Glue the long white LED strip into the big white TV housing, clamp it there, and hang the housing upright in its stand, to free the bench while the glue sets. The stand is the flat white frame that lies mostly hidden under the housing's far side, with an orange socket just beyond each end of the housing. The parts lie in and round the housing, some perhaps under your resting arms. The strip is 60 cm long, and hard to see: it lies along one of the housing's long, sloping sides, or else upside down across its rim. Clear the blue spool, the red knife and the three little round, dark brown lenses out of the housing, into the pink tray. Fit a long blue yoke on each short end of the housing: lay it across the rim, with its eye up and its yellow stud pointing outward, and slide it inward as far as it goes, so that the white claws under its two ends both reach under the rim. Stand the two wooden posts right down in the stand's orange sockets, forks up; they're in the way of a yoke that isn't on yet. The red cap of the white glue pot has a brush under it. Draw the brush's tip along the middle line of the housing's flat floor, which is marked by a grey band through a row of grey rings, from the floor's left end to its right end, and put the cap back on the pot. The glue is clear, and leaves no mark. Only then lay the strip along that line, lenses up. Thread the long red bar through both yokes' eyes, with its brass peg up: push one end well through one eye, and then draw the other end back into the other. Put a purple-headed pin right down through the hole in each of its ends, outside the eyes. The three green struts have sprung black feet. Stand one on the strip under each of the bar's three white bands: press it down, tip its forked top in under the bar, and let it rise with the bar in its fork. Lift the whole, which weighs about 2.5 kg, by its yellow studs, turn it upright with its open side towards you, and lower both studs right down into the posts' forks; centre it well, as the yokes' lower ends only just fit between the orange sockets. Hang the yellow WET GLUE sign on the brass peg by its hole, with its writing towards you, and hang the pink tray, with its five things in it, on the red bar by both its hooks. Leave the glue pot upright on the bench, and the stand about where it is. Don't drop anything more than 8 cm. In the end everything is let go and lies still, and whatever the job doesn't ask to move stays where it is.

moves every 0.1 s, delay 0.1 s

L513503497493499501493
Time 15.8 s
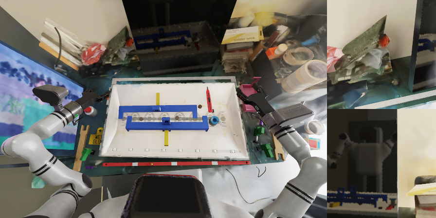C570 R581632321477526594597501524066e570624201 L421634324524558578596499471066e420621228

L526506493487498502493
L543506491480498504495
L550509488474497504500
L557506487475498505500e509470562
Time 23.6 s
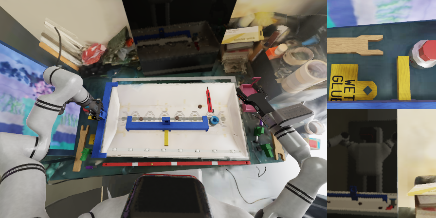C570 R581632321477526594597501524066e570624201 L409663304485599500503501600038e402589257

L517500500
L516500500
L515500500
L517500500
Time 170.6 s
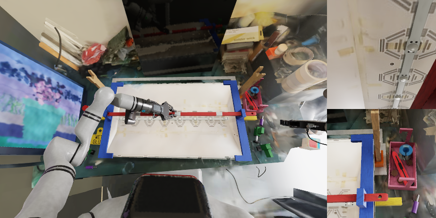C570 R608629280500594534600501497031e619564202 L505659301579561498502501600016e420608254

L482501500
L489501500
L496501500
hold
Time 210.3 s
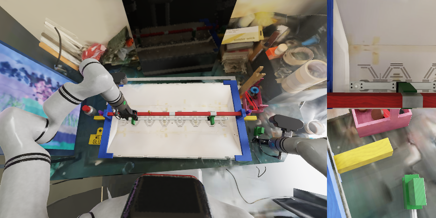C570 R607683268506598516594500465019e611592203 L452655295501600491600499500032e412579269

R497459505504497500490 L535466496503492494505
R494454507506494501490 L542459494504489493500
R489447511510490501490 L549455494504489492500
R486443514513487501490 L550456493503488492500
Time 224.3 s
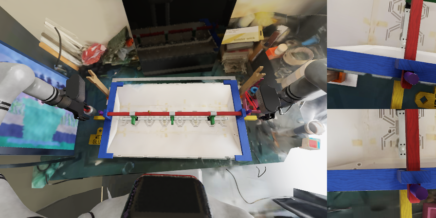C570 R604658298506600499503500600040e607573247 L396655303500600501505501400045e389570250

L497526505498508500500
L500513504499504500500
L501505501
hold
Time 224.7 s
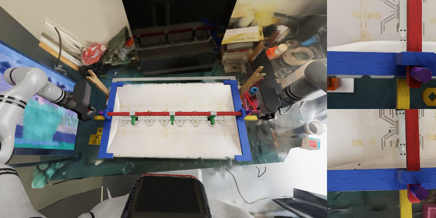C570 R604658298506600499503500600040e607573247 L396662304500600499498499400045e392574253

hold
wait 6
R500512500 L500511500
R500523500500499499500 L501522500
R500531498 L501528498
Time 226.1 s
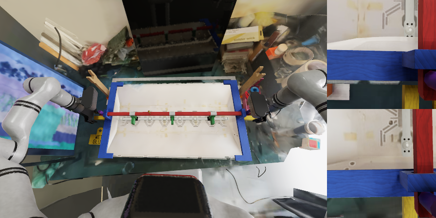C570 R605674299507600500502500600040e604581247 L396676304500600499498499400045e395582253

R500522498 L501518500
R500512498500500500460 L501509500500500499460
R500505498500500500460 L501502500500500499460
R500501499500500500472 L500499501500500500468
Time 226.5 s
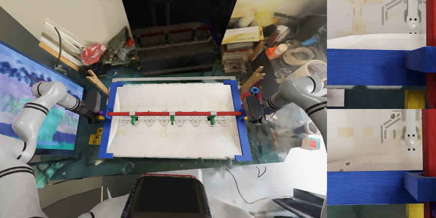C570 R604679299507600500502500600020e603584248 L396681304500600499498499400020e396584254

R500501499499500500481 L500500500500500500481
R501501499499500500481 L500499500500500500481
R501501499499500500481 L500499500500500500481
hold
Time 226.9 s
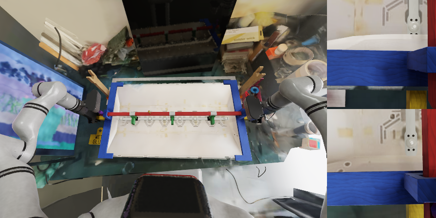C570 R604679299507600500502500600020e602584248 L396681304500600499498499400020e396584254

hold
hold
hold
R498499499500501500490 L502499500500498500490
R495498499500503500490 L504498499500497500490
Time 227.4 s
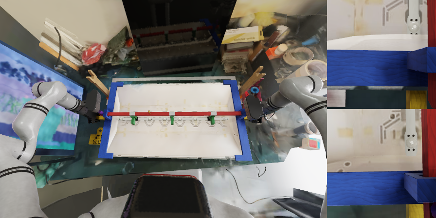C570 R604679299507600499502500600020e602584248 L396681304500600499498499400020e396584254

R495499499 L505498500
R496499500 L505499500
R496490500 L505490500
R496481500 L505480500
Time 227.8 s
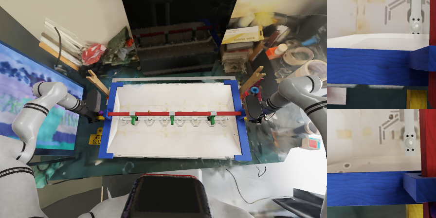C570 R604678299508600499504501600020e603584248 L396680304499600499500499400020e395584253

R495475501 L504474503
R495473505503500501490 L504472507503499498490
R496469508508500501490 L504469509508499498490
R496467510513500501490 L505466511513499498490
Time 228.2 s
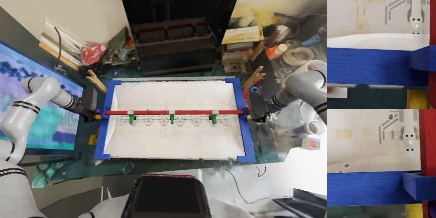C570 R604668298509600502504497600020e607579244 L396670303499600502500502400020e391579249

R497464512517500501490 L505463514517500498490
R496462514520500502490 L504461516520500498490
R497461515522500502490 L505460517522500498490
R496462515522500501490 L504460516522500498490
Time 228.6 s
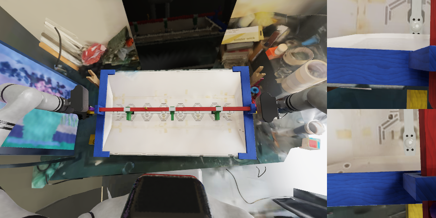C570 R605656302509597523504476597020e614575233 L396657307499597523500523403020e383574238

R496463515522500501490 L504461517522500498490e489498459
R496462517522499501490 L504462518522500498490e493504461
R497464518522499501490 L505465519522500498490
R496466519522499500490e500511465 L505466519522501498490
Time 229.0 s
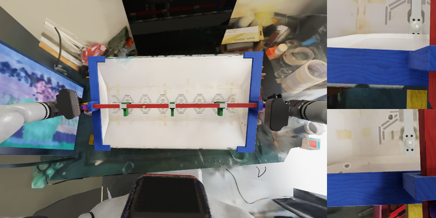C570 R605643306509587549504450587020e618572217 L396643312500587549500549413020e379573221

R496466519523500500490e497518466 L504466521523501498490
R496465520523499501490 L504465521524500498490
R496464520523499501490 L505464520523500498490
R496463520524499501490 L504462521524501498490
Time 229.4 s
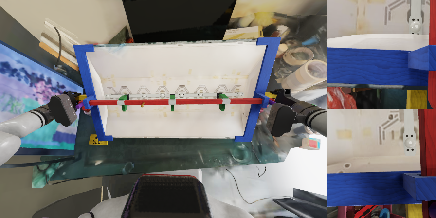C570 R605631312510567573504426567020e616580202 L397631318501568574501574432020e380579207

R495462520524499501490 L504460522524501498490
R496460520524499500490 L504460521524500498490
R495463521524499500490 L504462521524500498490
R495465521524499500490 L504464522524501498490
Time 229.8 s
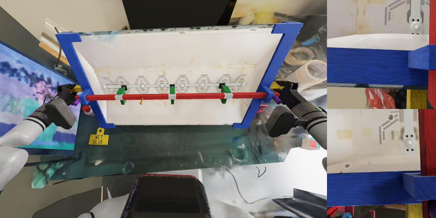C570 R605620319510544589503410543020e609592194 L397621325502544590501590456020e385589199

R496474525523499500490 L504473526523501498490
R496481528522499500490 L505480528522500498490e519532507
R496485529521499501490 L504484530522500499490
R495483530522499501490 L504482531523501499490
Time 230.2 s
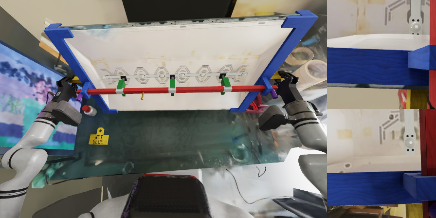C570 R605618327511523597502403523020e600605193 L397618333502524597502597476020e391599199

R494483526520499501490 L503480527520501499490
R494483522517499500490 L503479522518500499490
R494481513512498500490 L503479513512500499490
R495481505507498500490 L504480506508501499490
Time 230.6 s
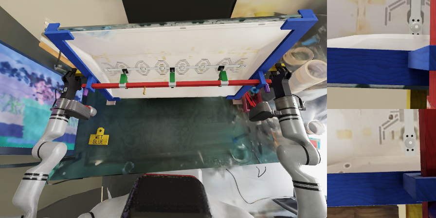C570 R606618336511504599502400504020e591614199 L397619342502505600502600495020e393604205

R495480502506498500490 L503479503506501499490
R495481502505499501490 L503480503506501499490
R495481502505499501490 L503480503505500499490
R495481502505499500490 L503480502505500499490
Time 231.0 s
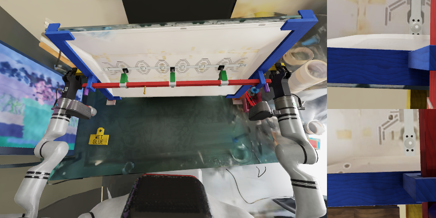C570 R606618336511503599502400503020e591614200 L397618342502504600502600496020e393604206

R495481502505498500490 L503481502505501499490
R494481502505498500490 L502482502505501499490
R494481502505498500490 L502481502506501499490
R494484503507499500490 L502483504507500499490
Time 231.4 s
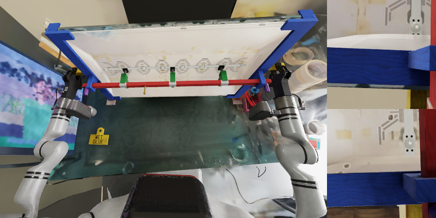C570 R606618336511503599502400503020e591615200 L398618342503504600502600496020e393604206

R493486504508499500490 L501485505509500499490
R494485504507498500490 L501485504508501499490
R495483503506498501490 L502482503506501499490
R495481502506499501490 L503478503506501499490
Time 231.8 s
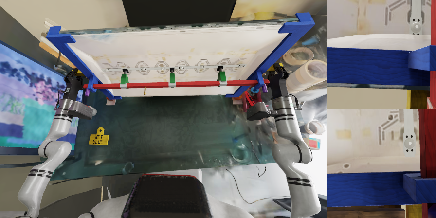C570 R605619337510501599501400500020e589616201 L397620343503501600502600498020e394605207

R495481501505499501490 L503479502506500499490
R495481501505498500490 L503480502506500499490
R495481501505498500490 L503480502505501499490
R495482501505499501490 L503480502505501499490
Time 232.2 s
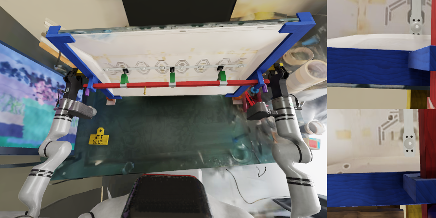C570 R605619337511500599501400500020e589616201 L397620343502501600502600499020e394605207

R496482501505499501490 L503481502505501499490
R496482501505499500490 L503482502505501499490
R496481501505499500490 L503481502505501499490
R496481501505499500490 L503481502506500499490
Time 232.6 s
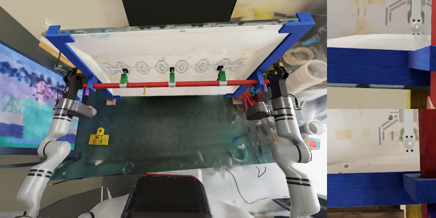C570 R605619337511500599501400500020e589616201 L397619343503501600502600499020e393604207

R496481501505498500490 L503482502506500499490
R496481502505498500490 L503481502505501499490
R495482502505499501490 L502480502505501499490
R495482501505499501490 L502480502505501499490
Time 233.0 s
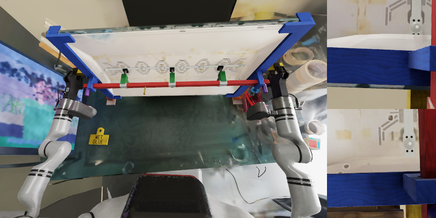C570 R605619337510500599501400500020e590616201 L397620343502501600502600499020e394605207

R496481501505499501490 L503481502505500499490
R496481501505499500490 L503481502506500499490
R496481501505499500490 L503482502506501499490
R495482501505498500490 L502482502505501499490
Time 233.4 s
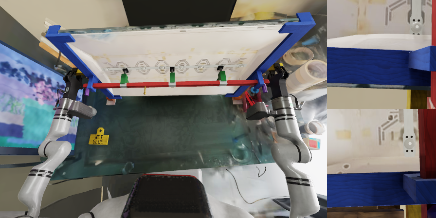C570 R605619337511500599501400500020e589616201 L397620343502501600502600499020e394605207

R496482501505498501490 L503480503505501499490
R496482501505499501490 L503480503505500499490
R496482501505499501490 L503480502505500499490
R496481501505499500490 L503481502505501499490
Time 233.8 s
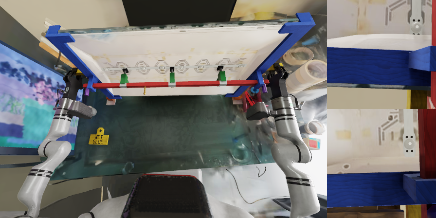C570 R605619337511500599501400500020e589616201 L397619343502501600502600499020e394605207

R496481501504499500490 L503482502505501499490
R496481501504499500490 L503482502505501499490
R496482501505498500490 L503482502506501499490
R496482501505498500490 L503482502506501499490
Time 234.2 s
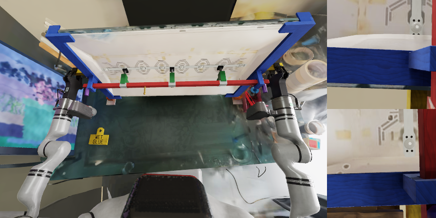C570 R605619337511500599501400500020e589616201 L397620343503501600503600499020e393605207

R496482501505499501490 L503480502505500499490
R496482501505499501490 L502479503505500499490
R496482501505499501490 L502481502505501499490
R495482501505499500490 L502482502505501499490
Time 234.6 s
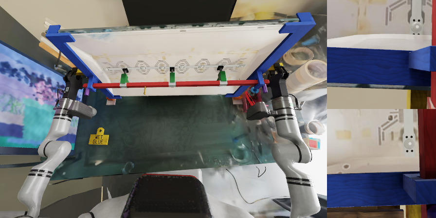C570 R605619337511500599502400500020e589616201 L397619343502501600502600499020e394605207

R495482501505499500490 L502481502505500499490
R496481501505498500490 L503481502506500499490
R496481501505498500490 L503482502506501499490
R496482501505499500490 L503481502505501499490
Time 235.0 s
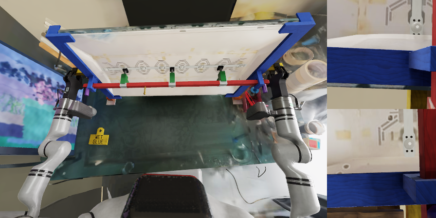C570 R605619337510500599501400500020e589616201 L397620343502501600503600499020e394605207

R495483501504499501490 L502480502505501500490
R496482501504499501490 L503481502505501499490
R496482501505499500490 L503482502505500499490
R496482501505499500490 L503481502506500499490
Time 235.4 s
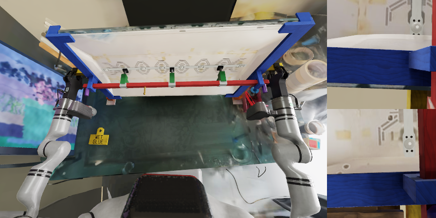C570 R605619337511500599501400500020e589616201 L397620343502501600503600499020e393604207

R496482501505498500490 L503481502506501499490
R496482502505498500490 L503481502505501499490
R496482502505499501490 L502479502505501500490
R496481501505499501490 L502479502506500499490
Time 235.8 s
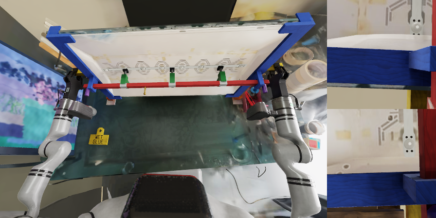C570 R605619337510500599501400500020e590616201 L397620343503501600503600499020e393605207

R495481501505499500490 L502481502506500499490
R495481501505499500490 L502481502505500499490
R495482502505498500490 L502481502505501499490
R496481502505498500490 L503481502505501499490
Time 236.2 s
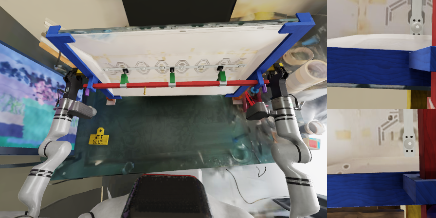C570 R605619337511500599501400500020e589616201 L397620343502501600502600499020e394605207

R496481501505499500490 L502481502506501499490
R495481501505499501490 L502480502506500499490
R495481501505499501490 L502480502505500499490
R496482501505499501490 L503480502505501499490
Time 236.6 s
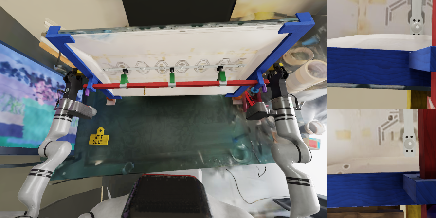C570 R605619337511500599501400500020e589616201 L397620343502501600503600499020e393604207

R496482501505498500490 L503481502505501499490
R496482501505498500490 L503482502505501499490
R496482501505499500490 L503482502505500499490
R496482501505499500490 L503482502505500499490
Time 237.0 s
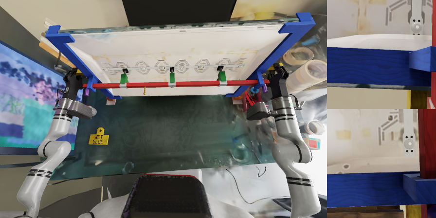C570 R605619337510500599501400500020e589616201 L397619343502501600502600499020e393604207

R496482501505499500490 L503482502505501499490
R496482501504499500490 L503482502505501499490
R496482501504499500490 L503481502505501499490
R496481501505499500490 L503481502506500499490
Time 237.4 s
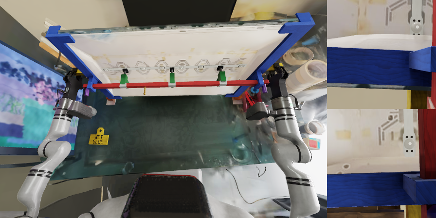C570 R605619337511500599501400500020e589616201 L397619343502501600503600499020e393604207

R496482501505498500490 L503481502506500499490
R496482501505498501490 L502481502505501499490
R495482501505499501490 L502481502505501499490
R495482501505499501490 L502481502505501500490
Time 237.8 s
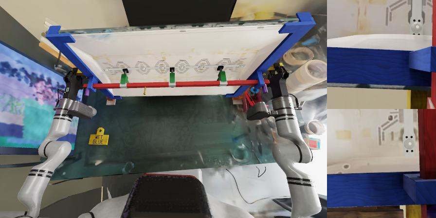C570 R605619337510500599501400500020e590616201 L397619343502501600503600499020e394605207

R496482501505499500490 L502481502505500499490
R496481501505499500490 L502481502506500499490
R496481501505499500490 L502482502506501499490
R496481501505498500490 L502482502505501499490
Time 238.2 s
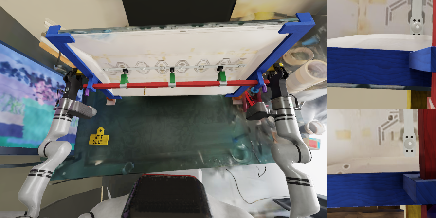C570 R605619337511500599501400500020e589616201 L397620343502501600503600499020e394605207

R496482501505498501490 L503480503505501500490
R496482501505499501490 L503480503505500500490
R496482501505499501490 L502480502505500500490
R496482501505499500490 L503481502505501499490
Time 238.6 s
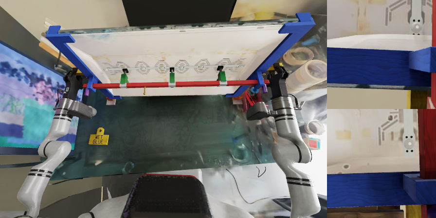C570 R605619337511500599502400500020e589616201 L397619343502501600502600499020e393604207

R496481501505499500490 L503482502505501499490
R496481501505499500490 L503482502505501499490
R496481501505499500490 L503482502506500499490
R496481501505499500490 L503482502506500499490
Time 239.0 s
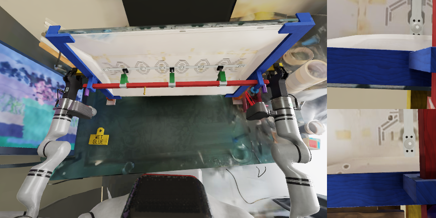C570 R605619337511500599501400500020e589616201 L397620343502501600502600499020e393604207

R496481501505498500490 L502481502505501499490
R495481502505498501490 L502480502505501499490
R496481502505499501490 L502480502506501499490
R496481501505499501490 L503480502506500499490
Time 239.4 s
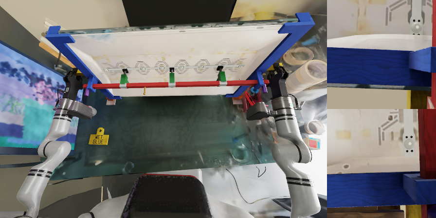C570 R605619337510500599501400500020e589616201 L397620343503501600503600499020e393604207

R496482501504499500490 L503481503505500499490
R496482501504499500490 L503481502505501499490
R496482501505499500490 L503481502505501499490
R496482501505499500490 L503480502506501499490
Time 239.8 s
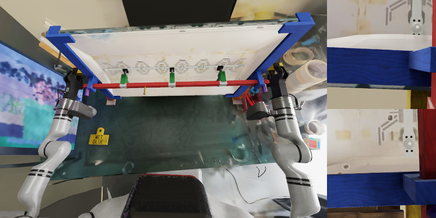C570 R605619337511500599501400500020e589616201 L397620343502501600503600499020e394605207

R496481501505498500490 L502480502506500499490
R496481501505498500490 L503480502506500499490
R496482501505499500490 L503479502505501500490
R496484501505499501490 L502480502505501500490
